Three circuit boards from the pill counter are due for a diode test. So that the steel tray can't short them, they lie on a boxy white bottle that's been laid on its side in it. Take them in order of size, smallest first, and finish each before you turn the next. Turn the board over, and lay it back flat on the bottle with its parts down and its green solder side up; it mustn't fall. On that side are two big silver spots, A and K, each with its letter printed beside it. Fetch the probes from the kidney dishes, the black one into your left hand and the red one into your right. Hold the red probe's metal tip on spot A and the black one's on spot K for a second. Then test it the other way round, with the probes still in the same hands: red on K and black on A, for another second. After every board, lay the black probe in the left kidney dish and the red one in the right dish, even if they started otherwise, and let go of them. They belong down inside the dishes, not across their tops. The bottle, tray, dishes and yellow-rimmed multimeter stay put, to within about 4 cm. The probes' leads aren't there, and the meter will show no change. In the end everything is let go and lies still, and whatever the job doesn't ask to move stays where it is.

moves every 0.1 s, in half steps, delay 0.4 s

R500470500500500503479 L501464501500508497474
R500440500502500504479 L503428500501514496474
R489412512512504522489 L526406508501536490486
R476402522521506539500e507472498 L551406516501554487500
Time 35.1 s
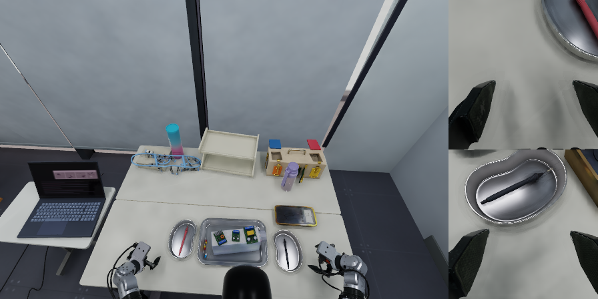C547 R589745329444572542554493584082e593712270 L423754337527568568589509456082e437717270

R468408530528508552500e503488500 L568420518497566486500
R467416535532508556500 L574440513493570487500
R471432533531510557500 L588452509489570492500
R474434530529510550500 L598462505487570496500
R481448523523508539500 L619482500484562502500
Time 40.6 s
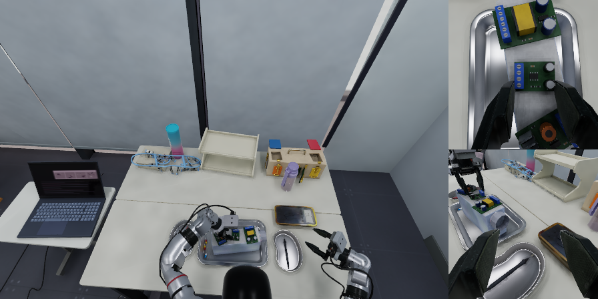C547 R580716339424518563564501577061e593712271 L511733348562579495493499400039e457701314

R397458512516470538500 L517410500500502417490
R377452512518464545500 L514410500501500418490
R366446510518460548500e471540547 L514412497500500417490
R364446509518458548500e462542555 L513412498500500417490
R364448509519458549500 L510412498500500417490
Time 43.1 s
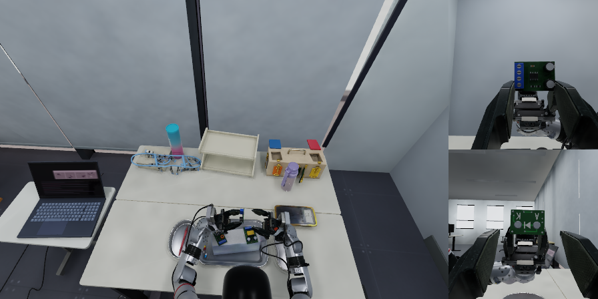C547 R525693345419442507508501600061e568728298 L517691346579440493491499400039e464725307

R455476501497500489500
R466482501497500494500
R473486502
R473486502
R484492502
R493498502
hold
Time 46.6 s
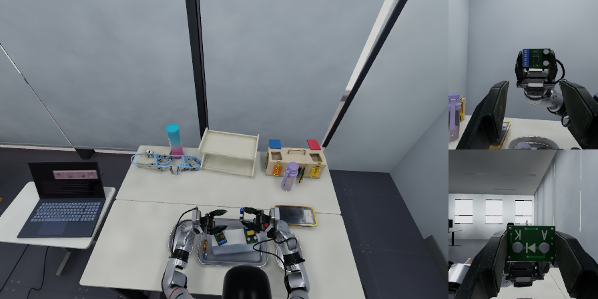C547 R515687345414449509510501600043e567725301 L499697348586449506505497400054e454723301

R484568502493498429490 L482490502501494501500
R486570503491498428490 L493494502
R490570504491498428490 L493494502
R493572504490500427490 L492496503
R494572506490502427490 L492496503
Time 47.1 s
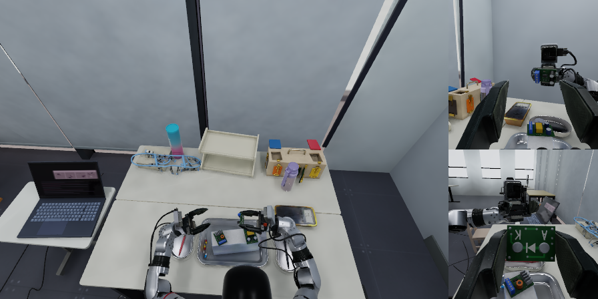C547 R513700346401496510510500600043e573716304 L487695349589459520521499402054e445719294

R497574506490504427490 L493496502
R500574508491504428490 L497496500
R500572508491504431490
R503568508493504435490
R507570510495506453490
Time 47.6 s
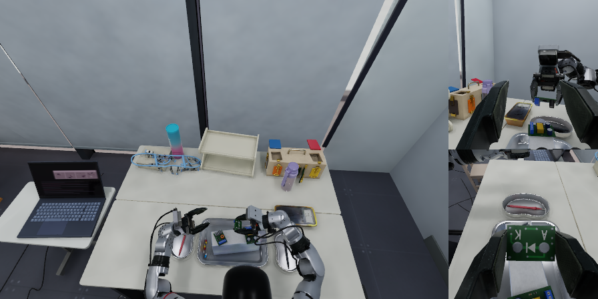C547 R510714346413550506507500600043e572704310 L486695349589459520522499402054e445719295

R510574510497506469490
R507558510500506486490
R504544510500504494490
R502528510
R500522511
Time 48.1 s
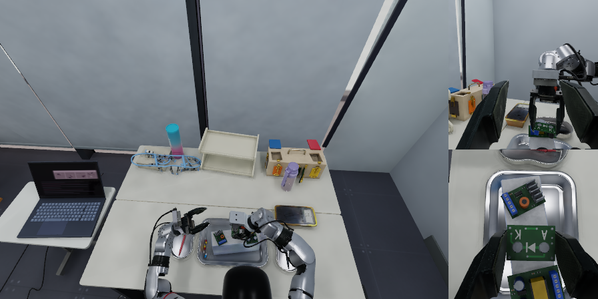C547 R509730346441581502506502600043e564697314 L486695349589458520522499402054e445719295

R502510510
R500502508
R500498508
R502496507
R502498507
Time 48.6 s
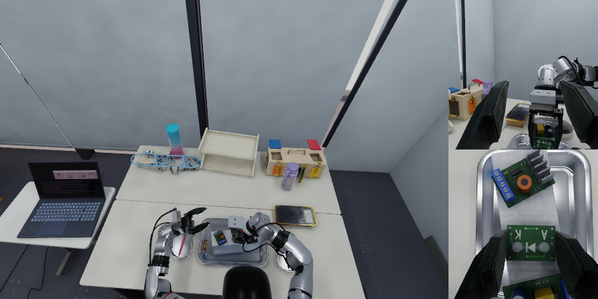C547 R510738346443582502507503600043e563701314 L486695349589459520522499402054e444718295

R500498506
R500498506
R500498506
hold
hold
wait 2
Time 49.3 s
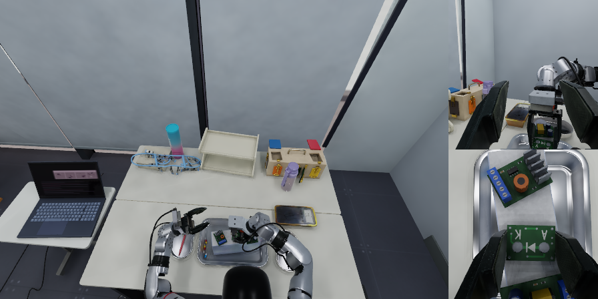C547 R510738347443582503508502600043e563701314 L486695349589459520522499402054e444718295

R499498499501500501514 L500500500500500500482
R500498500501500501513 L500500500500500500482
R500498500500500500509 L500500500500500500490
hold
hold
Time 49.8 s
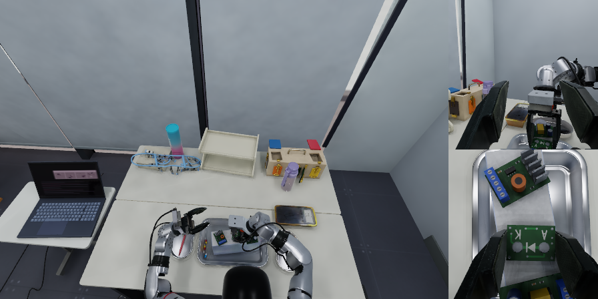C547 R510738347443582503508502600046e563702314 L486694349589459520522499402046e444718295

hold
hold
R516468498501502501500
R531436497
R573440484504522510500
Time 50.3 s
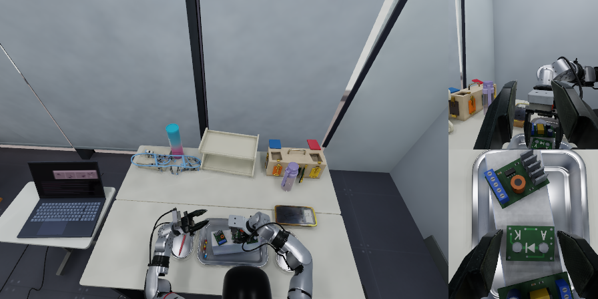C547 R510738347443582504509501600055e565701313 L486694349589459520522499402037e444718295

R607464475505538518500
R629480469508550524500
R622478471512548528500
R620482473515552525500
R618484478518558525500
R599498481517562519500
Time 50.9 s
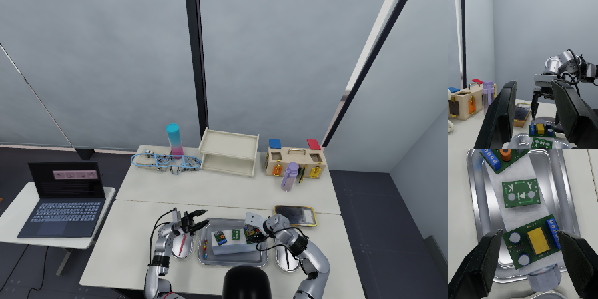C547 R531730345441579520532500595055e579701303 L486694349589459520522499402037e444718295

R583510486519566515500
R561526489516568507500e490574429
R552546486510572501500e471592444
R546556483504568496500
R546566475500564494500
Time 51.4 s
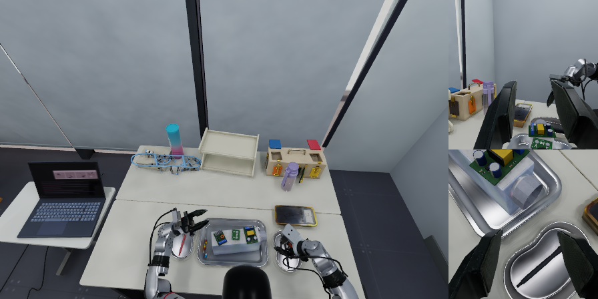C547 R557735338449569552572503569055e591710279 L486694349589459520522499402037e444718295

R535556478498550496500
R526544481497538497500
R517524488497520494500e493508482
R505516489496508496500e503496486
R496510490
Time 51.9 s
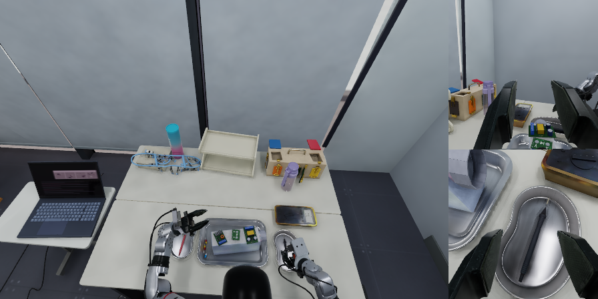C547 R566747335480565574597502524055e586725267 L486694349589459520522499402037e444718295

R493512490
R494510489
R496510490
R496506493
R497504494
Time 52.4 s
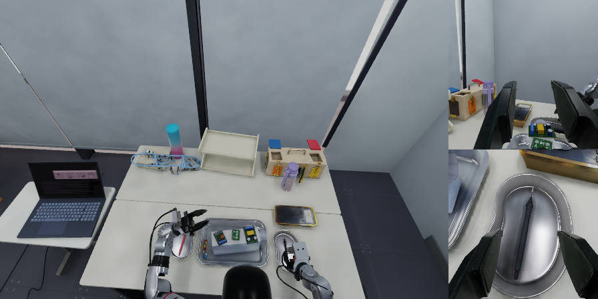C547 R569749335489565575599499515055e583728265 L486694349589459520522499402037e444718295

R497502497
hold
hold
hold
R498512490493512502474
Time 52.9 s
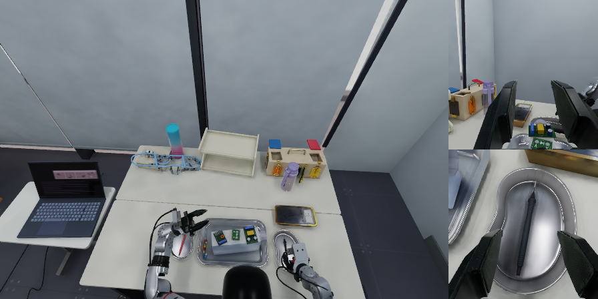C547 R568750334488566574599500516055e583728264 L486694349589459520522499402037e444718295

R498526479486522500474
R497536475482526499486
R499540475480524498500e480516498
R500538483487514499500e503496486
R496536490493506502500
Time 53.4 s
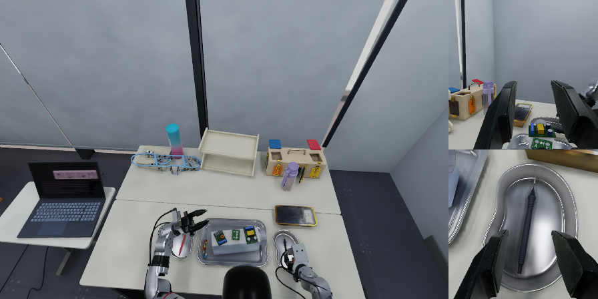C547 R568752333493569572600501509032e581730264 L486694349589459520522499402037e444718295

R496528499
R501522501
R501516501
R501508501
R503504500e507494496
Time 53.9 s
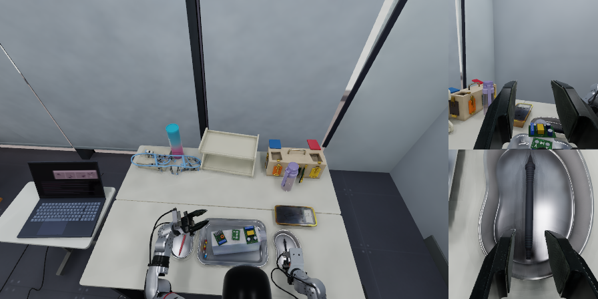C547 R567759329501575567600500498030e578733263 L486694349589459520522499402037e444718295

Re507494496
hold
R496504499
hold
hold
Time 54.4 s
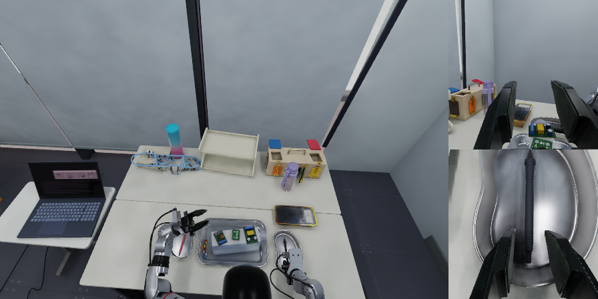C547 R568761330502574567600499498030e578733263 L486694349589459520522499402037e444718295

hold
hold
R500500500500500500470
R500500500500500500470
R500500500500500500485
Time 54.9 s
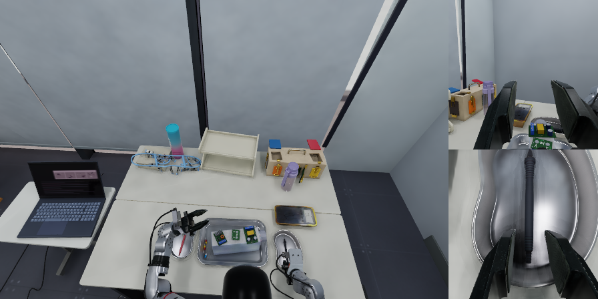C547 R568761329501575567600500498030e579732262 L486694349589459520522499402037e444718295

R501500499500500500492
R500500500500500500492
R500500500500498500492
hold
hold
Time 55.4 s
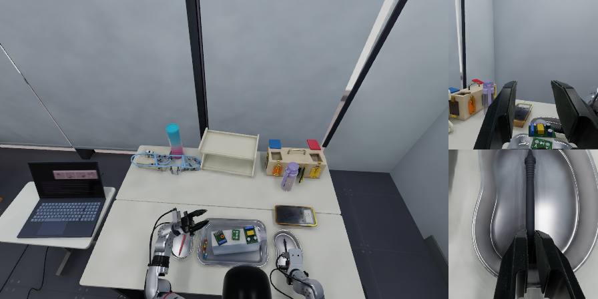C547 R568761329501575567600500498008e579732262 L486694349589459520522499402037e444718295

R501462501506496500492
R500422503511492500492
R485394516531474508492
R471390525546458516492e536458477
R470396532554452516492e533456463
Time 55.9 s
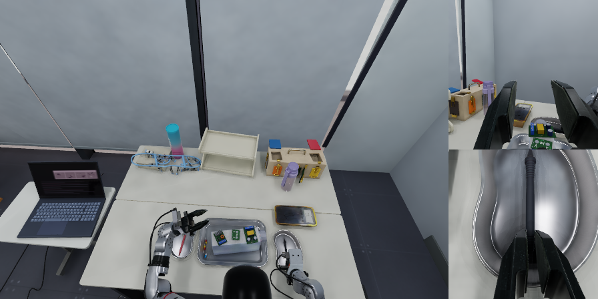C547 R568761329501575566600500499008e580731262 L486694349589459520522499402037e444718295

R468396542560450519492
R464396543563450521492 L527482501493506487500
R470400540560450519492 L555464503485512475500
R464400535554452524492 L589444502476522458500
R455402532550450531492 L608436503472526451500
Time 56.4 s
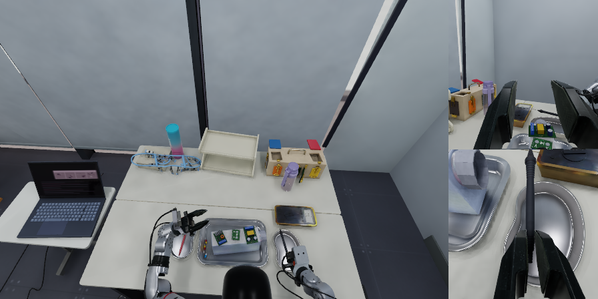C547 R561739333471551581595509529008e585725260 L486694349589459520522499402037e446719295

R444404527540452542492 L608436503471528453500
R438408521532454550492 L598442502474526458500
R430410516521454556492 L575458503480520469500
R422412512513454562492 L559470502484514476500
R421414510508454563492 L534484502490508487500
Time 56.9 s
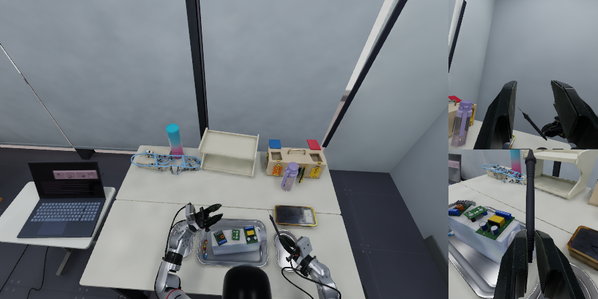C547 R552718341434507575575509566008e584726266 L504682351575436517505480402037e454723301

R421414510508454563492 L518494498496504496500
R424418510507456559492 L508500497
R428422509507458556492 L508500494
R444438507507466545492 L508500494
R456452505506474534492 L508500494
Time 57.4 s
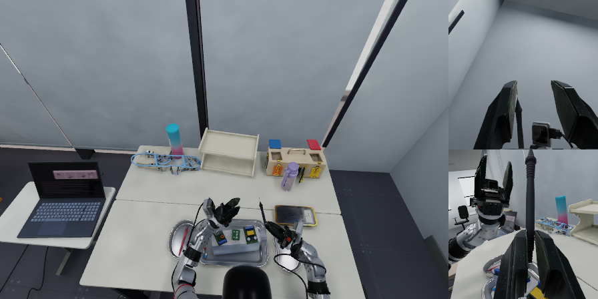C547 R535698345420464547540526588008e577730283 L514675352565426518493470405037e464725306

R477470500505486518492 L506500497
R489482497503492508492 L504500498
R494488494504496504492
R494488494503496503492
R496486493506496503492
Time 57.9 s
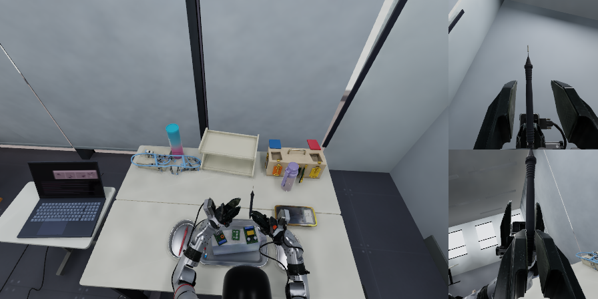C547 R523686348427438529510532594009e566732294 L515675351565427518492470405037e464725306

R496486493504496501492
R497490494
R497494497
R497496497
hold
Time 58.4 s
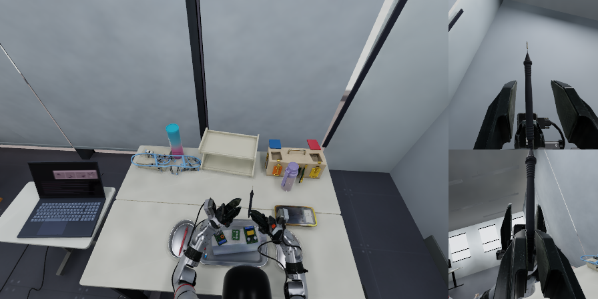C547 R523685347427437527509531595009e565732295 L515675351565426518492470405037e464725306

hold
hold
hold
L523498497
L544494495
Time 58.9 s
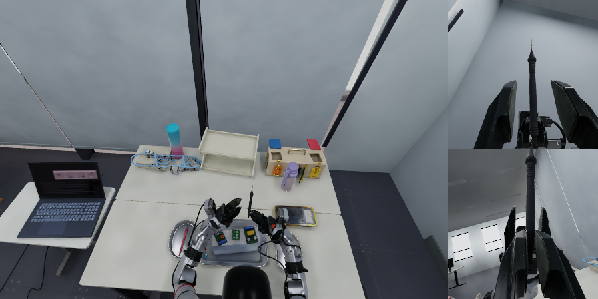C547 R523685347427437526508530595009e565731296 L515675351565426518492470405037e465725306

L549496495
L542500496
L524502498
L510502501
hold
hold
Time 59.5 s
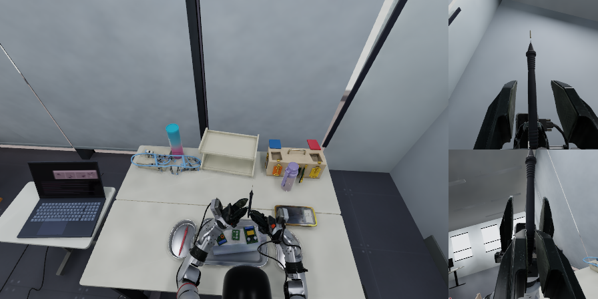C547 R523685347427437526508530595009e565731296 L523674350565426517491470405037e468726307

hold
L500500500497500500464
L500500500499500499464
L500500500500502500479
L499500499500502500492
L500500500500502500492
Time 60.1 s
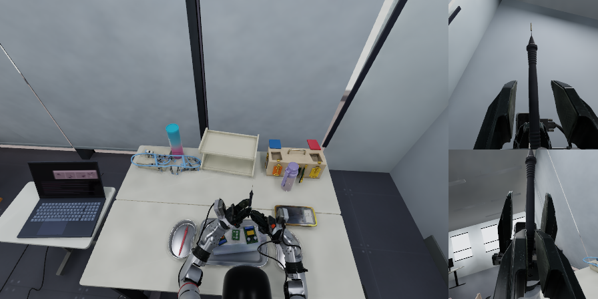C547 R523685347427437526508530595009e565731296 L524675350565426518492469405021e470726308

L501500499500500500493
hold
hold
hold
hold
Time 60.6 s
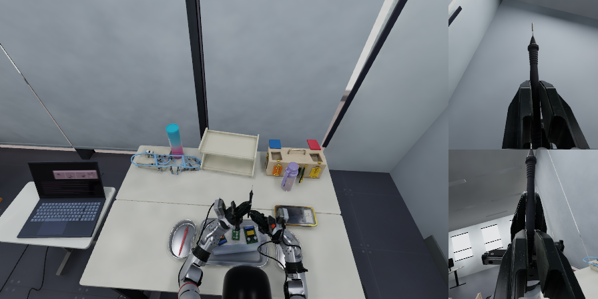C547 R523685347427437526508530595008e564731296 L524674350565426518492470405009e470726308

R501500501500502500522
R501500501500500500522
R500500500500500500516
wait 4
R538508495
R573516490
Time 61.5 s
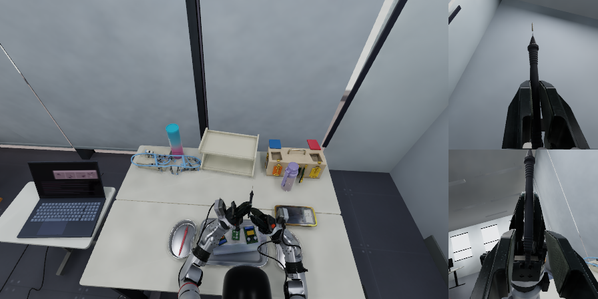C547 R523685347427437527508530595029e566731295 L524674350565426518491470405009e470726308

R609528488508512486500
R621532486519524471500
R616532486526532458500 L477516500502494518492
R604534489529536456500 L456530500502488535492
R581526494525530463500 L435540496507484554492
R564522497519526471500 L426540493507484559492
R537512499511516483500 L421544493507482565492
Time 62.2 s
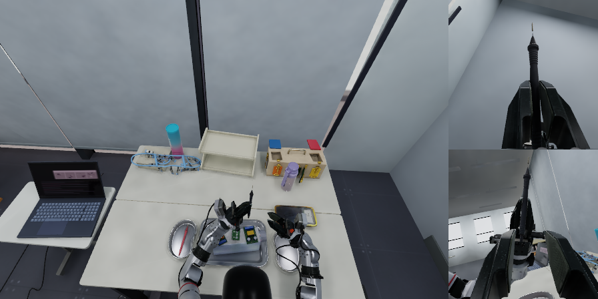C547 R544690344421446529522519596029e576728289 L523676351567428519494469405009e466724306

R520508500504508490500 L419544492507482565492
R510504501 L415544493508482563492
R507504501 L412546496507480565492
R507502501 L407550499503480566492
R506500500 L400552501500482566492
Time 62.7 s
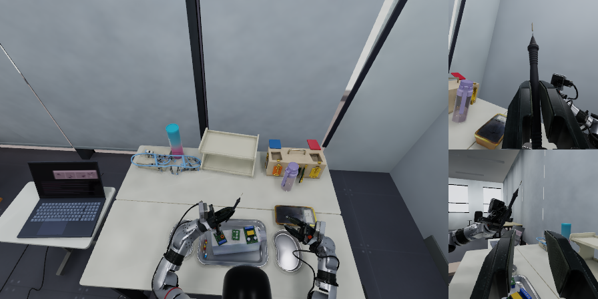C547 R555694343417457534537501593029e582725285 L507688351590467529522477405009e447716298

R504500501 L391560507492484567492
L383566510484484565492
L377578512476482563492
L373586514470478560492
L380600515470462549492
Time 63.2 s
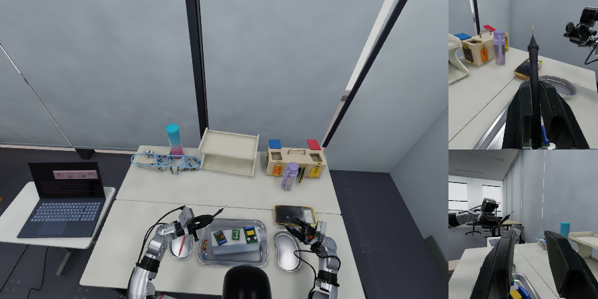C547 R555694343416457535538501593029e582725285 L486702350590517540541495409009e436702289

L387612514473446540492
L411610512485434522492
L434596514497428511492e491526461
L455572518507430501492e494538466
L462550528513434501492
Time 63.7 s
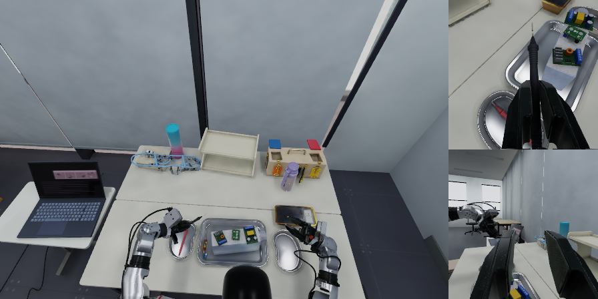C547 R556694343416458535538501592029e582725285 L462725352565560546560496420009e435697285

Re507494493 L467534523513448501492
Re507494493 L472530515507458501492
L478510512506476503492
L485496507504488501492
L486492506503496503492
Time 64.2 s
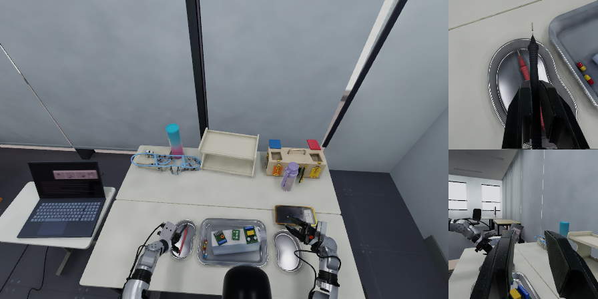C547 R556695343416459535539501592029e583725285 L452747353534564569591497458009e434703279

L490490504
L490490504
L489492503
L489492503
L492494503
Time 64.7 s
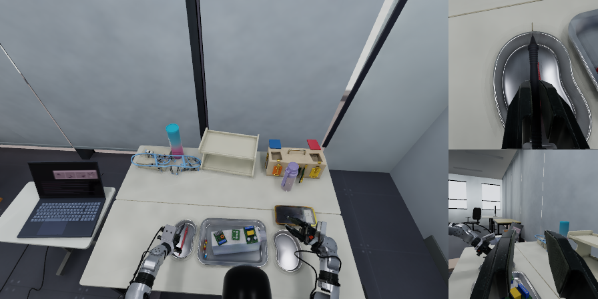C547 R556694343416458535538501592029e583724284 L451749354527563573594498467009e434707278

L494496503
hold
hold
hold
hold
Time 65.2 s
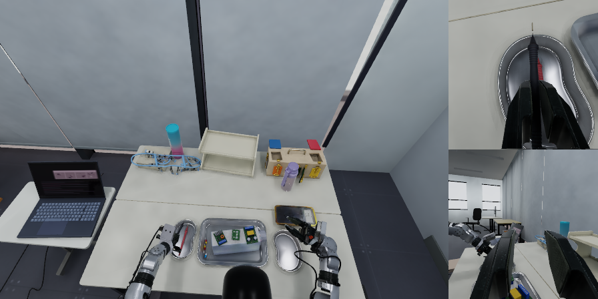C547 R555694343416458535538501592029e583724284 L449748354526563573595499468009e434707278

L497516500497486500492
L496534499497472500492
L501546499497474500492
L504550496497484500492
L503548497497494500492
L499540499
L500534500
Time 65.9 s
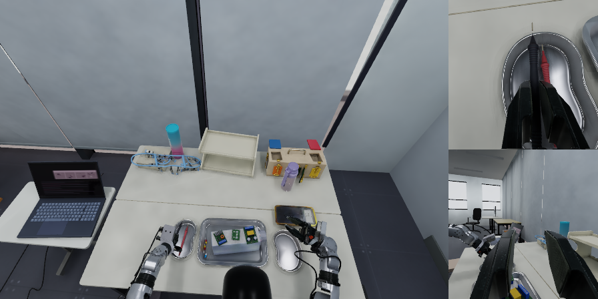C547 R556694343416458535538501592029e583724284 L448752355516563576598499479009e435709278

L503530497
L506520497
L506512497
L507506498
L506506497
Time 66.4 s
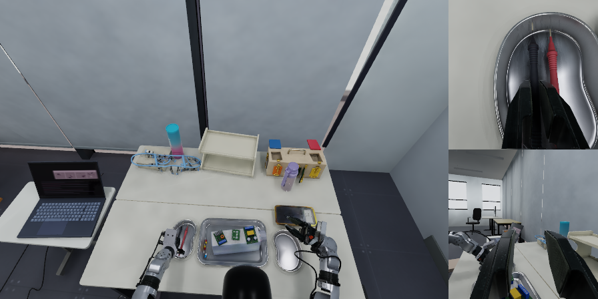C547 R556694343416458535538501592029e583724284 L448760354514564575599499483009e436714278

L506506497
L507506498
L504504498
hold
hold
hold
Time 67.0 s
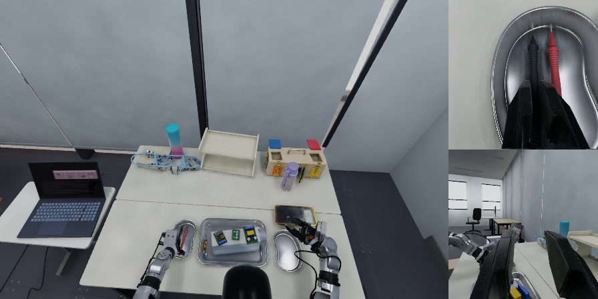C547 R556694343416458535538501592029e583724284 L448761354514564576598499482009e437715278

L500500500500500500514
L500500500500500500510
L500500500500500500506
hold
hold
hold
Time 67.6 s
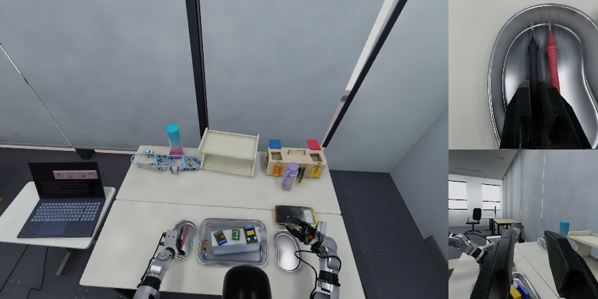C547 R556694343416458535538501592029e583724284 L449761354514564575598499482018e436715278

L507466493499506501500
L512432484497512500500
L528434471496522499500
L539452462494530497500
L531476474497522497500
L515484493500510497500
L507492504
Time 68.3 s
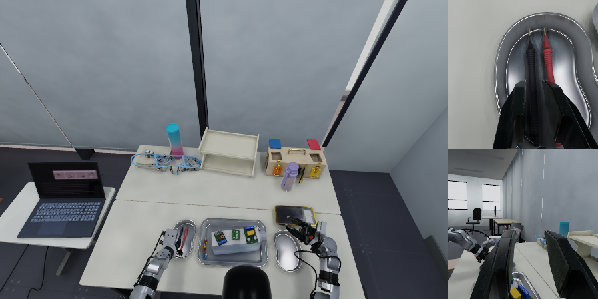C547 R556694343416458535538501592029e583724284 L449754351518566573597501476018e435710277

L501496501
hold
hold
hold
hold
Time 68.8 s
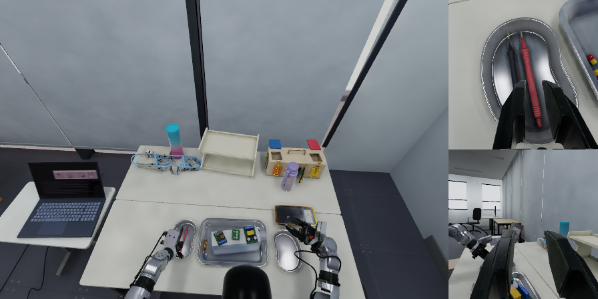C547 R556694343416458535538501592029e583724284 L453751348525567570594500466018e433705275

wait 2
L500512489492488503507
L501524479485478505507
L505534474482474505500
L507540476483476503500
L507538484489486503500
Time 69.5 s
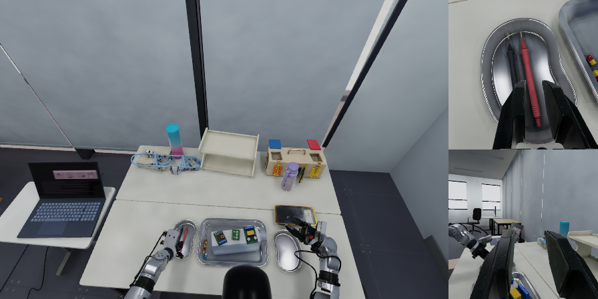C547 R556694343416458535538501592029e583724284 L453751348524568570595499469021e433705275

L504536490493496502500
L503530494
L499526499
L503516500
L501508501
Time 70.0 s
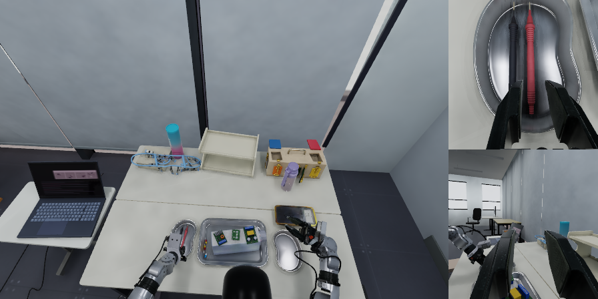C547 R556694343416458535538501592029e583724284 L454758344513575565599498483024e434708275

hold
hold
hold
L503502500
hold
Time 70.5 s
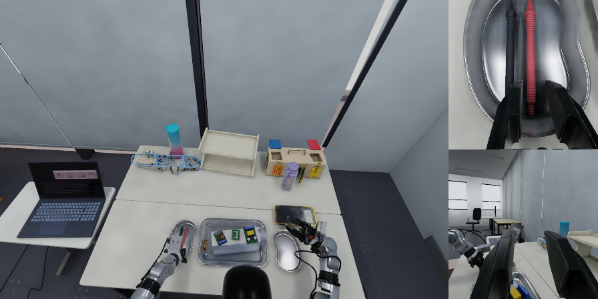C547 R556694343416458535538501592029e583724284 L453761344512576564599499483024e435710275

hold
hold
R500500500500500500506 L503500500500500500476
R500502500500500500506 L503500500500500500476
L501500499500500500490
L501500499500500500493
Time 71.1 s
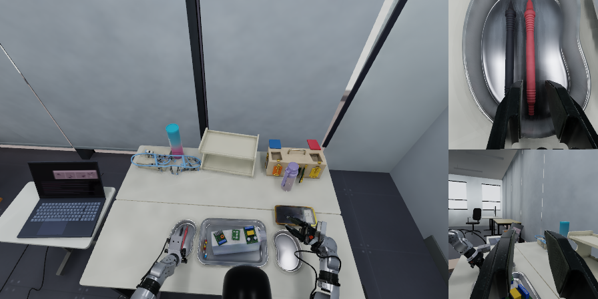C547 R556694343416458535538501592029e583724284 L453762343512576564599499483024e435710275

L500500500500500500493
L500500500500500500493
hold
hold
L500462500507504498493
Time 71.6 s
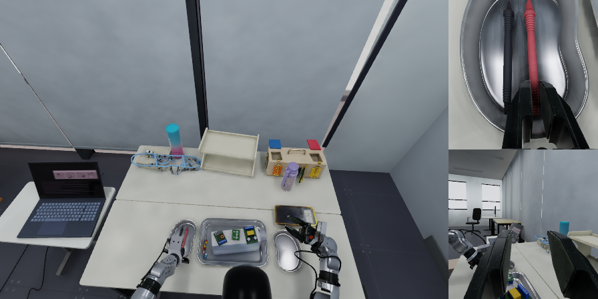C547 R556695343416458535538501592035e583724284 L454762343512575564598499482009e434709274

L501424501511508497493
L523392511529526487493
L547382523545540474493
L556384529555548469493
L556384531560550472493
R473482505495494514500 L553394523556552471493
R447464512491488527500 L550404517553550471493
R413436516487478546500 L560406513547550465493
